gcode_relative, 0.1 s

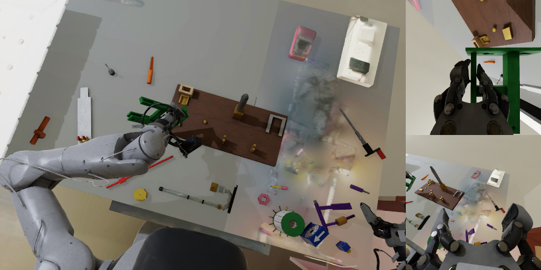R 353 -448 320, 89 37 -26, 38 -92 2, 121. L 477 160 175, 71 -8 -70, -54 59 -61, 13. Camera 242 4 1031, 21 6 -98, 26 -97 0

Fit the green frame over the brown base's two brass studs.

T2 G91 G1 X0.8 Y-11.2 Z-2.4 A2.8 B0.2 C-3.0 S0.0
